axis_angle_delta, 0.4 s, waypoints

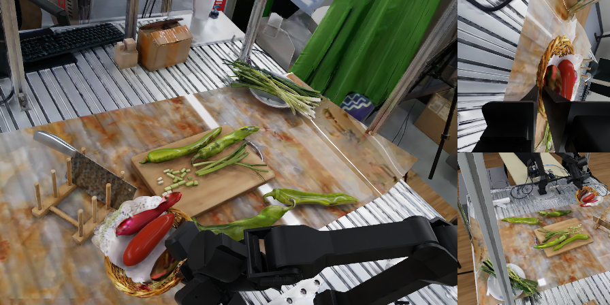R 206 231 141, 52 26 -81, 76 28 58, 3. Camera -28 479 804, 48 -53 -69, -55 -80 23

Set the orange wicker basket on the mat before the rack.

position: -0.8 1.0 -6.4; rotation: -0.06 0.46 0.89 2.1; gripper: 0.0
